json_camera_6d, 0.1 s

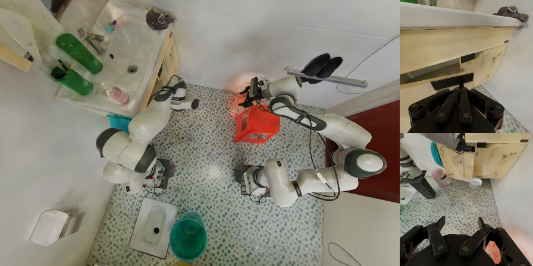R 286 -243 915, -61 5 79, 20 -96 21, 89. L -227 -355 974, -58 -53 62, 74 -66 13, 0. Camera 1550, -3 -23 -97
{"right": {"position": [0.286, -0.243, 0.915], "rotation": [-0.764, -0.285, -0.579, 0.196, -0.957, 0.213], "gripper": 0.089}, "left": {"position": [-0.227, -0.355, 0.974], "rotation": [-0.341, -0.537, -0.772, 0.744, -0.656, 0.128], "gripper": 0.000}}

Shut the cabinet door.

{"right": {"position": [0.286, -0.243, 0.915], "rotation": [-0.764, -0.285, -0.579, 0.196, -0.957, 0.212], "gripper": 0.089}, "left": {"position": [-0.255, -0.373, 0.981], "rotation": [-0.345, -0.501, -0.794, 0.703, -0.698, 0.135], "gripper": 0.000}}
